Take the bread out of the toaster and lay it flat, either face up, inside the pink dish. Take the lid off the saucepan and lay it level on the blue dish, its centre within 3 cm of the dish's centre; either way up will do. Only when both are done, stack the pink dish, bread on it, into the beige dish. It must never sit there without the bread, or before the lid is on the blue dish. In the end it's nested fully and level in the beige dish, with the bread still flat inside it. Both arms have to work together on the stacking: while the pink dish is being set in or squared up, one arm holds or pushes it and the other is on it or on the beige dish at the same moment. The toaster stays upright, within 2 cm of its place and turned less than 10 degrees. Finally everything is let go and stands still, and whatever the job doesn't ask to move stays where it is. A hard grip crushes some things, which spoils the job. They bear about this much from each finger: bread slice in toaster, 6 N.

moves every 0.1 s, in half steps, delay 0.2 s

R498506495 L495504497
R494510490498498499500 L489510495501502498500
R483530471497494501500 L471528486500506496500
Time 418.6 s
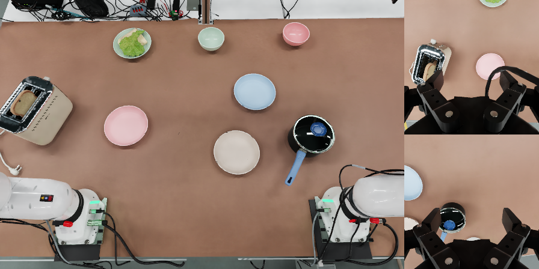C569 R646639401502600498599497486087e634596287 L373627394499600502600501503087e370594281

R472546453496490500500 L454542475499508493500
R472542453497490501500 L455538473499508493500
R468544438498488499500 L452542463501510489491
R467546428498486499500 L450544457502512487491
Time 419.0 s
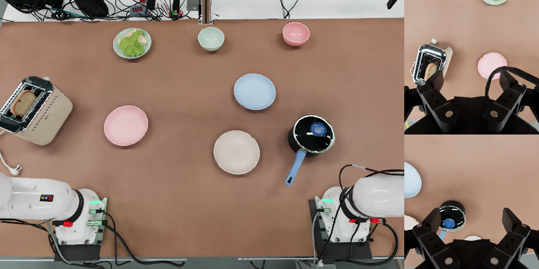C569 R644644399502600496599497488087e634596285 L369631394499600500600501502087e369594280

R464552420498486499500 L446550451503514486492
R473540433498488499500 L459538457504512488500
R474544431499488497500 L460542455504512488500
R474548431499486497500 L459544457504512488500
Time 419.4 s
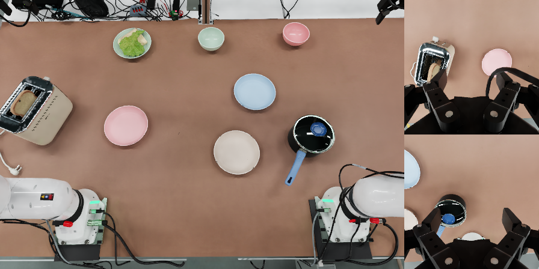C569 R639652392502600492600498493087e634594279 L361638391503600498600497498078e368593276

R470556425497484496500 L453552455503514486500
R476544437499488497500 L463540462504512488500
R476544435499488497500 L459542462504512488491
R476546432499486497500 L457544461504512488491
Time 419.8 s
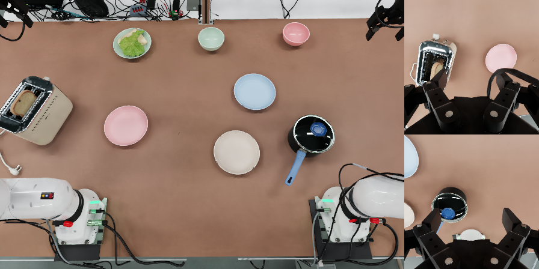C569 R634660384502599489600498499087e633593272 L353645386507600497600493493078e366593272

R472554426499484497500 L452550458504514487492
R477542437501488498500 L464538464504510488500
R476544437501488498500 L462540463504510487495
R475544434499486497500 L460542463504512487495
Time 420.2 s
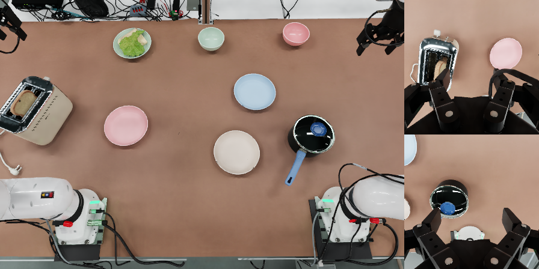C569 R630668376502599486600498504087e633593267 L345653382511599495599489489069e365593269

R471552428498484499500 L453548459504514487500
R476540439501488498500 L463536466505512489500
R475542438501488498500 L461538465505510489500
R472544435500486500500 L461540465506512487500
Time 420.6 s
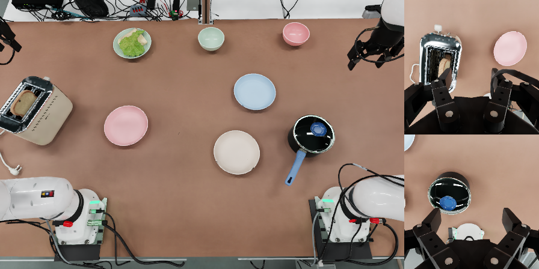C569 R626676369504599483600498510087e633593261 L338661377515599493597484484064e364593268

R468552429500484500500 L454546462504514487500
R474540440500488500500 L464536469506510487500
R472542439500488500500 L461538470506510487491
R469544436499488502500 L458542472504510488491
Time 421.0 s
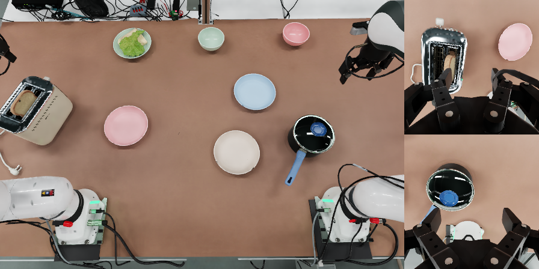C569 R622684361506598481599497516087e633594257 L330668373518598492596480480064e363593267

R463550430499486502500 L452550472504512487492
R468540442501488503500 L461542479504510488500
R468542439500488504500 L458546481504510488495
R465544436499490506500 L455550482503512490495
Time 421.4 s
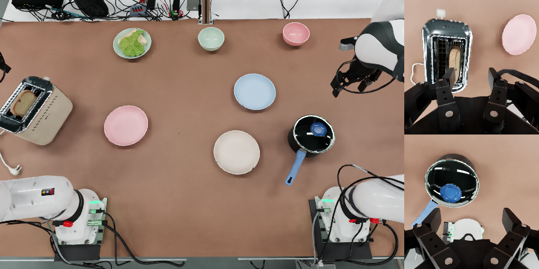C569 R619692353508597478598497521087e634594254 L323674367522597491594476476055e361593267

R461552430499488506500 L448558479504512488500
R468538444502490505500 L460546487503510490500
R468544446502490505500 L467552486503508490500
R472546453502492505500 L475552488503508490500
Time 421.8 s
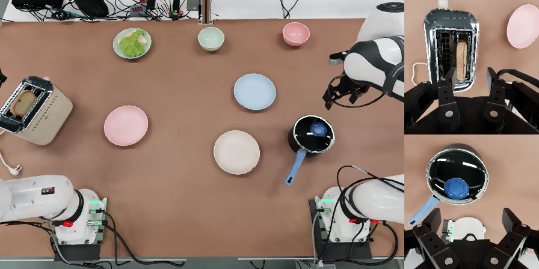C569 R614700346509596475596498527087e634595252 L316681363526596489592472471050e360593270

R473550455502492505500 L478554489504508491500
R477540462502494505500 L482546491504506493500
R481536471502496505500 L491542496505504494500
R484530479502498505500 L499534497504504496500
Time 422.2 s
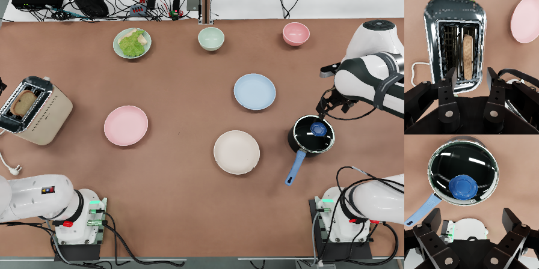C569 R611708340510596475595498531087e634595251 L312689360528595487590469469050e359594273

R486526484502498505500 L504530500504504496500
R487524487 L504526500504502496500
R487520489 L504522502506502496500
R487520491 L504520502506502496500
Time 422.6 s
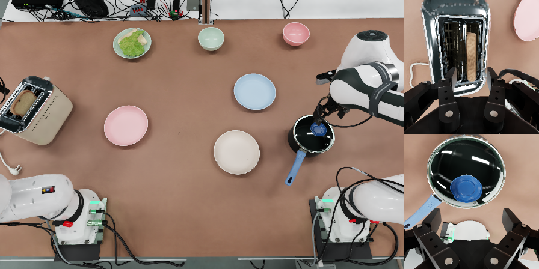C569 R611713337510596475595498532087e634595250 L311694359529595486589468468050e358594274

R486516493 L504516502506502496500
R485516495 L504514502506502496500
R485518495 L505516503506502496500
R484516496 L505512503504502496500
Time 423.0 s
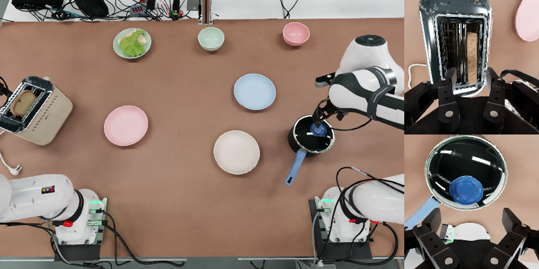C569 R611716337510596475595498532087e634595250 L312697359529595486589468468050e358594275

R484514496 L503508504504502496500
R486510497 L502504505506502496500
R486506497 L501502507506502496500
R486504497 L502502505505502498500
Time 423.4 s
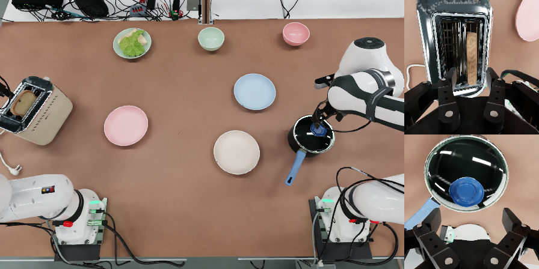C569 R611717336510596476595498532087e634595251 L312699358529595486589468468050e358594275

R486504497 L502502505505502498500
R487504498
R492504498
R496502500
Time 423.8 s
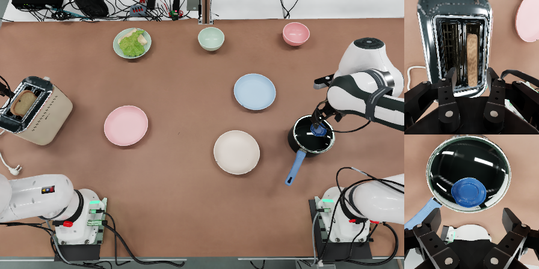C569 R610717336509597476595499532087e634595251 L312699359530595487589468467050e358594275

hold
hold
hold
hold
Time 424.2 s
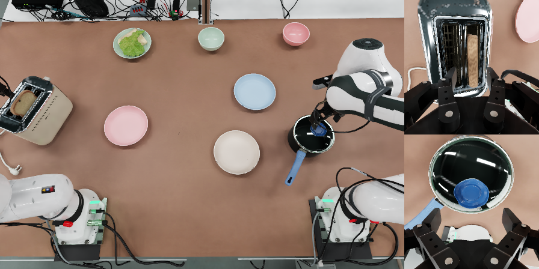C569 R609718336508597475595500532087e634595252 L312699359530595488589468466050e358594275

R500504500 L503506499
R500510500 L505512498
R500530500 L509526495500500500494
R500548500 L514538494498500499494
R501560498 L517546493498500499491
R501566498 L517550493
R501558498 L513548495500500500495
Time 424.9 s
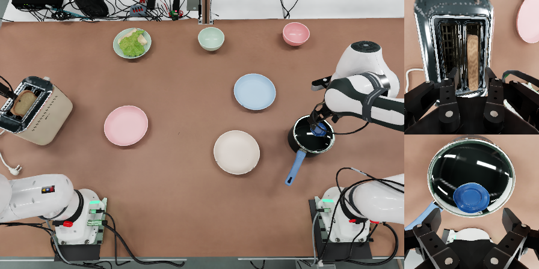C569 R609722336508597476595500532087e633594254 L313703359530595488589468467044e358594275

R501550498 L513544497
R501536498 L507534499
R501526498 L506526501
R503514499 L504518502
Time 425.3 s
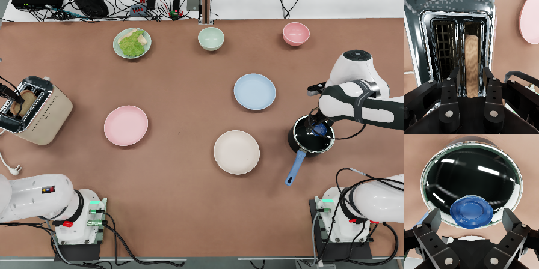C569 R609730336508597475595500532087e632593260 L316709357530595489589468467039e358594275

R503508499 L503514504
R503504499 L501510503
L500508504
L500506504
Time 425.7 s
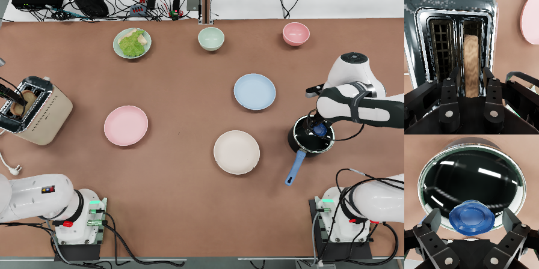C569 R609733336508596475595501533087e631593263 L316711357530595489589468467039e358594275

L500506504
R503502499501500498460 L498506504498502499476
R503500499501500498460 L498506504498502499476
R503500499501500498460 L498504504498502499478
R502500501501500498476 L497502505500500500494
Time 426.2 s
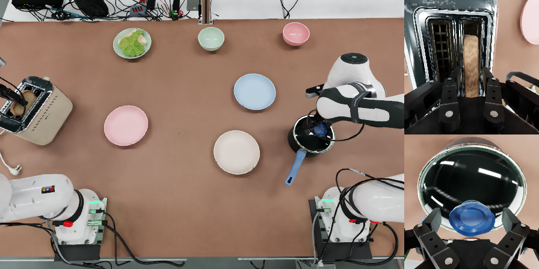C569 R609733336508597475595500533078e631593263 L317712357530595489588468467028e358594275

R502500501500502500484 L497498505
R503500499500502500484 L497496505
R503500499500502500484 L498496504
L498498504
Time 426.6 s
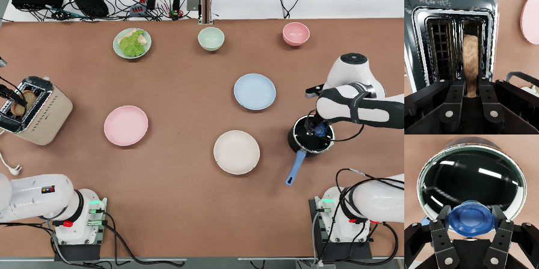C569 R609733336508597475594500533062e631593263 L317713357531594488588467466014e358594276

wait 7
R502498501 L501498498
R502496501 L501494498
R502490501 L501484498
R502482501 L501472498
R502470501 L504454496
R502456501 L505438494
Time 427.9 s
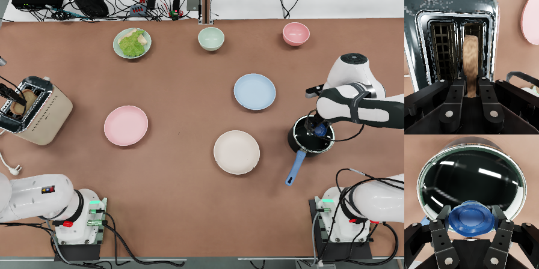C569 R609733336508597475595500532062e631593263 L316712358530595489588468466014e358594276

R500440504 L510420489
R496424509 L512406486
R484420519502496501490 L513394482
R475422528504494502490 L515388478
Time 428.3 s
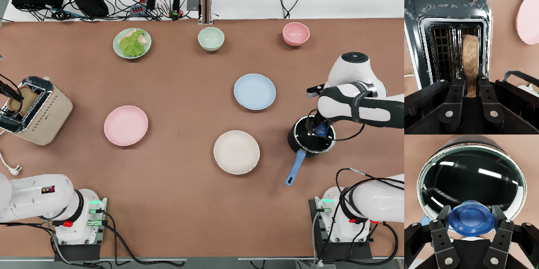C569 R609731336508596474595500531062e631593262 L317706359532594488587466465014e358594275

R462438541502492501490 L518388473497498505500
R447452552502490501490 L519390471496498509500
R434468561500488500490 L535406470498498517500
R423482569498486499490 L553422470501498525500
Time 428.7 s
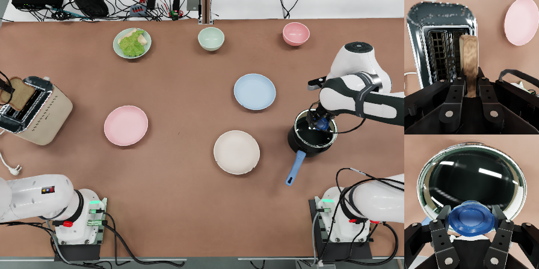C569 R607724340508597476595500532062e631594260 L319691360533594490587466465014e360593269

R422494571494488499490 L576448468505498531500
R424500572494488499490 L592470463508498538500
R435502564494490499490 L586488462511496537500
R438500563495490497490 L587506460513496538500
